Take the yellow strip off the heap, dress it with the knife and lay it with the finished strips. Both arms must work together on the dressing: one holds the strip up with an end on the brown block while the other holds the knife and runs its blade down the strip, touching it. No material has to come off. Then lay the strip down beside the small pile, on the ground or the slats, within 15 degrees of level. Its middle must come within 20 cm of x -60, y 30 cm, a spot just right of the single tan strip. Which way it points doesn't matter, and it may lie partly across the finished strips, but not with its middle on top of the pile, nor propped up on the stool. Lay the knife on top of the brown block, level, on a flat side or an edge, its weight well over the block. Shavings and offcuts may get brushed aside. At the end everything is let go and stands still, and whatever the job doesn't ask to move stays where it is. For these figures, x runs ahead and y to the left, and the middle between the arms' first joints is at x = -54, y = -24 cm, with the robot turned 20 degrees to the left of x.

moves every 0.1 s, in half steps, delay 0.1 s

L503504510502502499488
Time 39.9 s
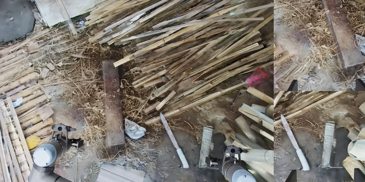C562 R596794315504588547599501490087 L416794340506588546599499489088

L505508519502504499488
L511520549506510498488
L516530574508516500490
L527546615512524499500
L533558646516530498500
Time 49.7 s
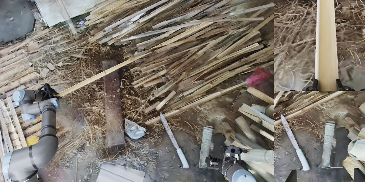C562 R596794315504588547599501490087 L362879440551577538545513412028

L388510354488492509490
L390508352488492509490
L392508351488492509490
L394508352488492509490
L397508354488490509490
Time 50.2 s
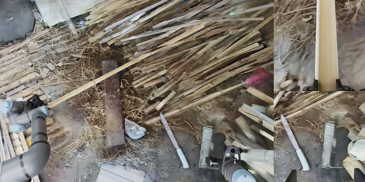C562 R596794315504588547599501490087 L346881419546582535549510413028

L407508370490492509490
L419506385491492506490
L436510409493494504490
L452514430495496503490
L469524453
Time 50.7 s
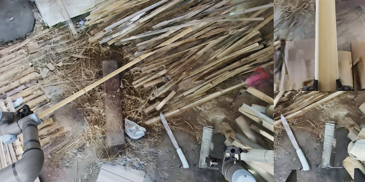C562 R596794315504588547599501490087 L333882401541585532552508415028

L480532470500498500490
L489536482
L494538491501500498490
L498532494
L499522496
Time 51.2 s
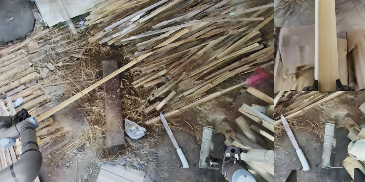C562 R596794315504588547599501490087 L329886396540586532553507415028

L499514496
L499508498
L499506498
L499504498
hold
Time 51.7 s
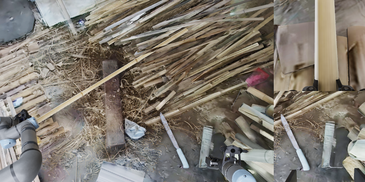C562 R596794315504588547599501490087 L329888396541585532552507415028

hold
hold
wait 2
R499506502498498501480 L500498500500500500535
R495510505498498499480 L500498500500500500535
R490524511496494499480 L502488501500500500535
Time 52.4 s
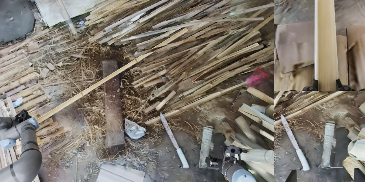C562 R596794315504588547599501490087 L329889396541585532552507415028

R486536516491492498490 L507478504500500500535
R478558527489488499500 L515450508500500500525
R471574533485486498500 L523422515500500500510
R462594543482482496500 L540390526
R456612551479480497500 L555366537
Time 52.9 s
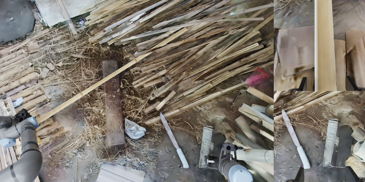C562 R594800318503590543600500494067 L331884396541585532552506415062

R451624557476478496500 L587372555501500498500
R448634560474476497500 L614386571
R446640562474474497500 L644408588502500493500
R444642563472474497500 L666426600502500491500
R444644563472474495500 L680438609504500491500
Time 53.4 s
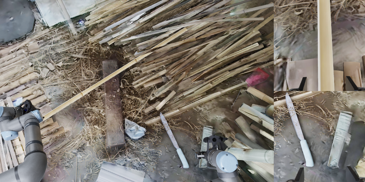C562 R586818327500595532600498506067 L344868405543585532553506415062

R444644563472474495500 L688446613504502491500
R444644563472472495500 L693450616504502491500
R444644563472472495500 L693452616504502491500
R444642563472472497500 L695452615504500491500
R446640562474474497500 L695456615501500489500
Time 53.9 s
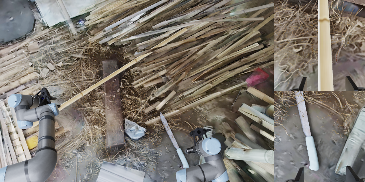C562 R578839336499598517598497520067 L372860421547582533552505415062

R450628559476476496500 L695456615501500489500
R452618554479478497500 L697456617501502489500
R461600546481482497500 L697458617501502489500
R467584538485484498500 L697458617501502489500
R475564530487488497500 L697458617501502489500
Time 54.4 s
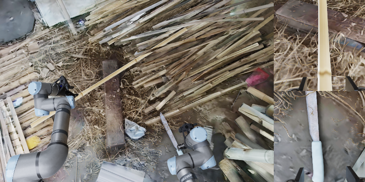C562 R570859345499600504594499533067 L403853440552579534552503415062

R481548522491490498500 L697458615501500489500
R486530516494494500500 L692458614502500491500
R490518511 L689458611502500491500
R493508506 L670462599502500491500
R497504503 L652468588502500491500
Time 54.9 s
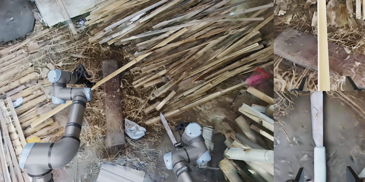C562 R568865347500600500593500536067 L429847456555576534552501415062

L618476568502500493500
L588482551
L559488534
L534494520
L520498511
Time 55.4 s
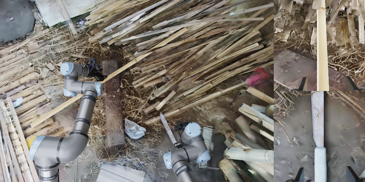C562 R568866348500600500593500537067 L445843466558574535552500415062

L510500506
L507500502
L504500501
hold
hold
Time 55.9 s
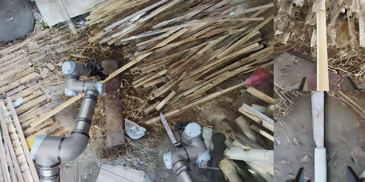C562 R568866348500600500593500537067 L447843467558574535552500415062

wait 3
R499510498 L501508502499500502500
R498518499 L503514503495500505500
R496548493 L509536510491500513500
R493576489 L516554514487500520500
R493596488 L522574519484500527500
R492606486 L527586522482500532500
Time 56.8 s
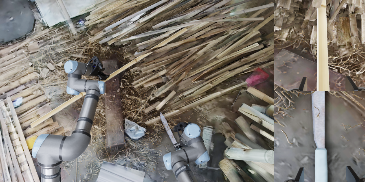C562 R567870347500600500593500537067 L448846468554577533552499415062

R493598488 L526586520481500530500
R495590489 L524582519483500527500
R496580493 L521578517486500525500
R498574494 L521574515487500522500
R499570496 L518562512490500517500
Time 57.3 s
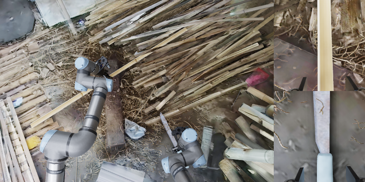C562 R566883346500600500593500537067 L452859471542587525552499415062

R499568496 L515552508492500515500
R499562498 L510536506494500510500
R499556498 L505522505496500507500
R499540498 L502512501
R501528498 L502506501
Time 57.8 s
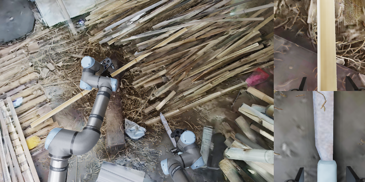C562 R566892346500600500593500537067 L454866472536591522552500415062

R501516498
R501510498
R501506498
R501506498
R501504498
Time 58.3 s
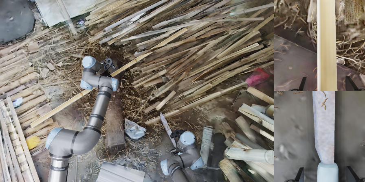C562 R566895346500600500593500537067 L454867472535591521552500415062

hold
hold
hold
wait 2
R500498500500498500460 L498500501501500498460
R500498500500498500460 L498500501501500498460
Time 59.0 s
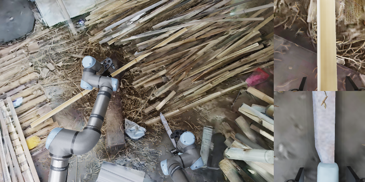C562 R566895345500600500593500537067 L454867472535591521552500415062

R500498500500500500460 L498500499500500500460
hold
R499498502500500500460 L498496501500500500460
R498498501500500500465 L498494501500500500469
R499494502500500500465 L500494500500500500473
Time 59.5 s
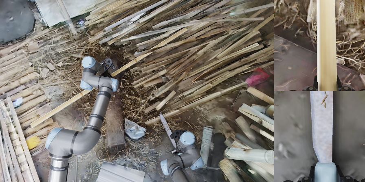C562 R567895345500600499593500537034 L454867472535591521552500415028

R499494502500500500465 L500494500500500500473
R499490502 L493490496501500502473
R499486502 L485486492
R500474500 L466480480499500504490
R501462498 L450476468495500505490
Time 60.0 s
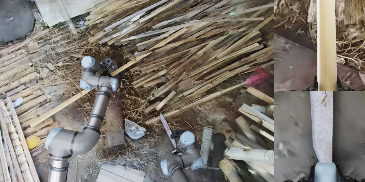C562 R567895345500600499593500537034 L453866472535591521552500415028

R502442493 L430480457495500505490
R503426489 L415486446495500505490
R507404486 L396496435
R507386481 L381504426
R499372482502498501490 L371508419499500504490
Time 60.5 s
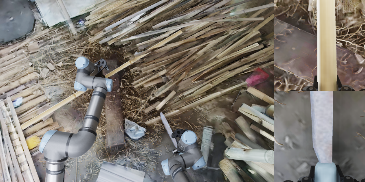C562 R567886343500600499593500537034 L443863465532593520552500415028

R493360481501496502490 L363510415
R477356485501492504490 L360510411497500505490
R464354489499490504490 L358508410
R445358494497486505490 L348504404497500505490
R428364501495484505490 L341502400495500505490
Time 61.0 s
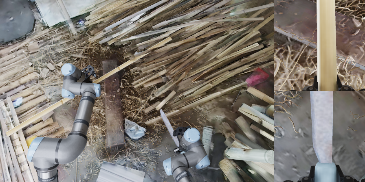C562 R565864341499600499592501540034 L420863451530593519552500415028

R414368504496480507490 L333496396495500505490
R407374508496478507490 L328492391495500505490
R401376510496478507490 L325488388496500507490
R399376510494476508490 L324484386496500507490
R399378510494476508490 L324478384494500508490
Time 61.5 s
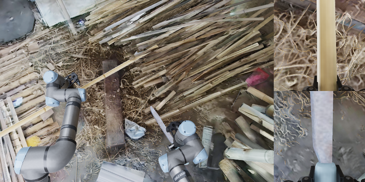C562 R554847341497600496587505548034 L397862438528595517552500415028

R399378510494476510490 L323474382494500508490
R401384510494478508490 L323470380494500508490
R402386512494478508490 L325466379494498508490
R409396510496480507490 L326462377494498508490
R418404510496482507490 L328460374494498508490
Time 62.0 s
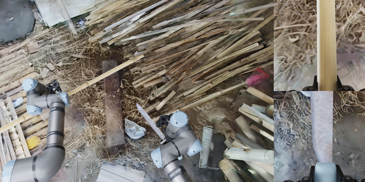C562 R538828343493599492580511559034 L368856419523596514553500415028

R432420508497484505490 L341448365490496511490
R442434507497488505490 L354438357489494513490
R456450506497490503490 L390418345486490516490
R466462503497492503490 L421400337482488519490
R478476502499494502490 L472382336479484522490
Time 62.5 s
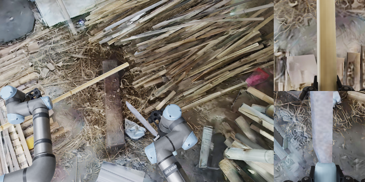C562 R529818344491599489576513564034 L347848400517598511555499416028

R486484502 L514370335475482523490
R490492503 L553362341476480525490
R494496502 L581358346474478526490
R494498502 L597358352474478526490
R496498501 L606358354474478526490
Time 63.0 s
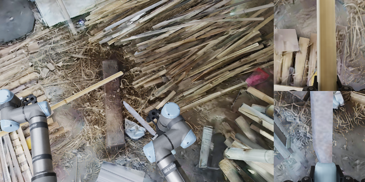C562 R528816344491599489574514566034 L349828376505600500563497422028

R496498501 L610358354474476526490
L612356356474476526490
L612356356474476528490
L611352356474478528490
L611352356474478528490
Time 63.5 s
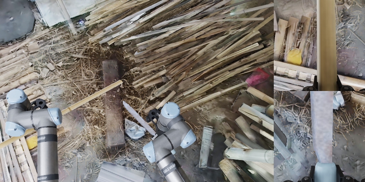C562 R527816344491599489574514566034 L366806354492599486572496431028

L611352356474478528490
L609354359474478528490
L608356361474478526490
L597370375477480523490
L586384390479482522490
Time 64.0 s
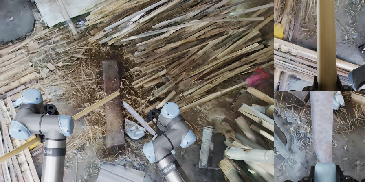C562 R527816344491599489574514566034 L383783333482594471580497440028

L566410414484486517490
L551434437489490513490
L533458460492494508490
L521476478495496505490
L511488489
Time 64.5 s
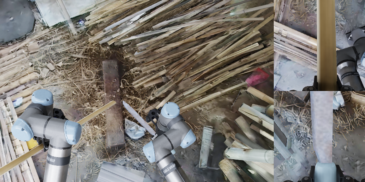C562 R527816344491599489574514566034 L392770321476590462584500446028

L507496496
hold
L502502501
L503502503
L501502504
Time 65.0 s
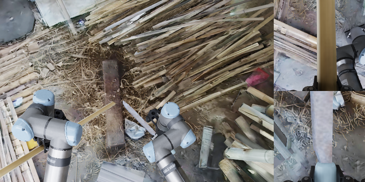C562 R527816344491599489574514566034 L393769319476589462585500447028

hold
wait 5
R489498499 L499508498
R479496499498498501490 L499518498
R446488498499494502490 L499530498
R415482498497490503490 L499538498
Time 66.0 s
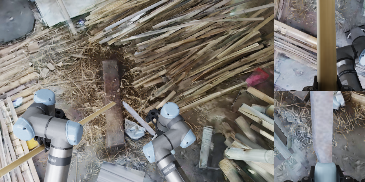C562 R526816344491599488574515566034 L393770320476589461585500447028

R369472498497486505490 L499536498498500501490
R334464497496482507490 L499532498496500501490
R304458497494478508490 L499522496495500503490
R285454494494476508490 L499514496493500504490
R274452492492474508490 L499508496493500504490
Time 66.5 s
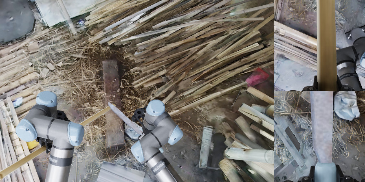C562 R507812344489598486568518571034 L393775320475588460585500447028

R270452491492474508490 L499504498493500504490
R276454492494474508490 L500502500495500503490
R284456492494476508490
R313466490494480508490
R339476487496482507490
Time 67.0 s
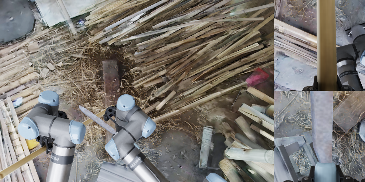C562 R474805343488597481558523578034 L393775320474587458585500447028

R375500475497488505490
R404524466497492503490
R432538464
R451544465
R467546471
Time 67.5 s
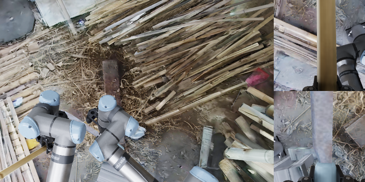C562 R456805340487597478552526581034 L393775320473586457585500447028

R480544479
R487538483
R491532488
R494524491
R494516493
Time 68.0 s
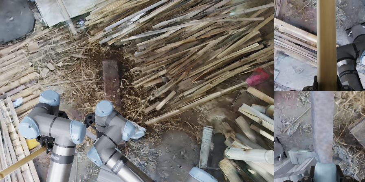C562 R453812337487597478552526581034 L393775320473587458585500447028

R497508495
R497502497
hold
hold
hold
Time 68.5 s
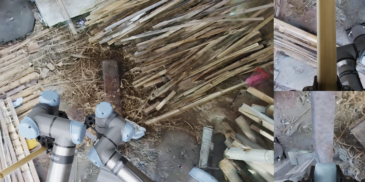C562 R452814336487597478552526581034 L393775320473587458585500447028

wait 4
R504506507
R510514514
R521536532
R529558548
R539576560
R544590571
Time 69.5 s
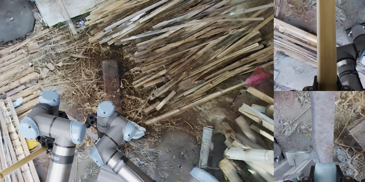C562 R455817340486596478552526581034 L393775320474587458585500447028

R547598576
R550600578
R550602580
R550602580
R552604579
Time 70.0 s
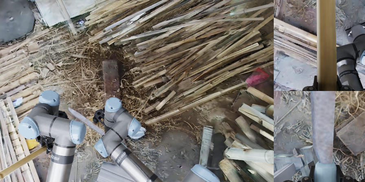C562 R461829350486597478552526581034 L393775320473587458585500447028

R552604579
R552604579
R552604579
R552604579
R552604579
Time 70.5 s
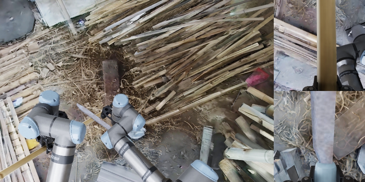C562 R468843362486597478552526581034 L393775320473587458585500447028

R552604579
R552604579
R552602577
R550598578
R542582565
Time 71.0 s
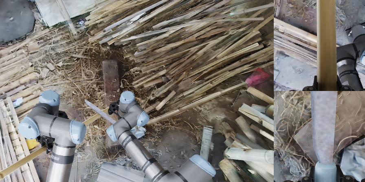C562 R476858373486596478552526581034 L393775320473587458585500447028

R535568555
R524548537
R514532523
R507520512
R504512507
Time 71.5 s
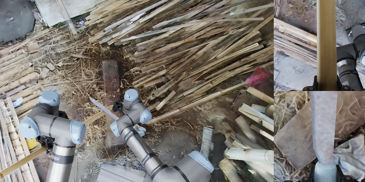C562 R480867380486596478552526581034 L393775320473587458585500447028

R503508503
R502504501
hold
hold
hold
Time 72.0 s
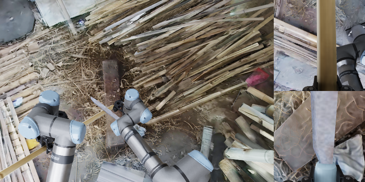C562 R481868381487596477552526581034 L393775320473587458585500447028

R498498499
R498498499
R499498498
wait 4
R503490503
R504482507
R509466516
R513450525
R509454527502508499490 L492500492
R504462524503512497490 L484498486504500499490
R491480521505524495490 L458496468507498496490
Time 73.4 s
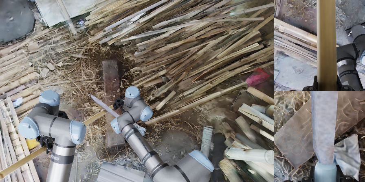C562 R482863383486597478552526581034 L393775319474587458585500447028

R480492518506534492490 L435494451511498493490
R467502515507544488490 L417502437514496492490
R454508514509554487490 L404512428518496489490
R448512514510562485490 L413548437522492488490
R442516516512566482490 L423580446525490487490
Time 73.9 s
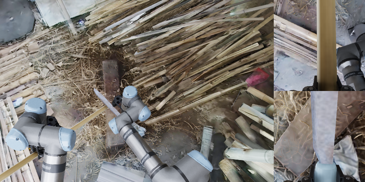C562 R478861386487598483568521571034 L384775312477590462585500448028

R440520514512570482490 L440628460529486486490
R438524515511572480490 L453664471533484485490
R440524514512572482490 L461694479537482484490
R440520514512570482490 L464710483539482483490
R446520515510562485490 L467720484539480483490
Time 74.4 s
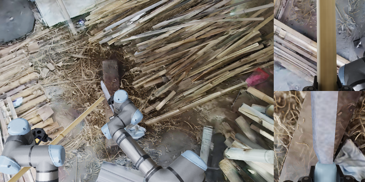C562 R470864387493599493590510543034 L374794307487596475589501454028

R450518513508556485490 L467724484539480483490
R459522511507546488490 L467724486539480483490
R469526508506538490490 L470722487537480484490
R479540506504528493490 L476710488534482487490
R487554506503518495490 L485696490530486488490
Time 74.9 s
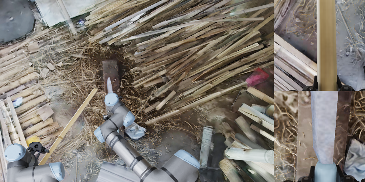C562 R463866389498600498599502517034 L370828305497600494593501464028

R491558505503512497490 L494682491526488489490
R497562503501506498490 L500672494523490492490
R499556502 L510666497519492493490
R501550502 L514664498517494493490
R501544502 L521664501515496494490
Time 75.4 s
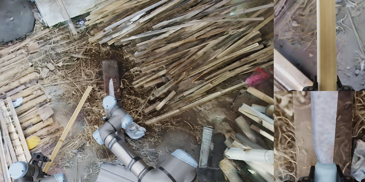C562 R461873389500600500599500511034 L369855304502600508595500470028

R501540502 L525662501514498496490
R501538502 L525648501512498497490
R501536502 L523636500512498497490
R502530499 L519606501508498498490
R502524499 L515582500506498498490
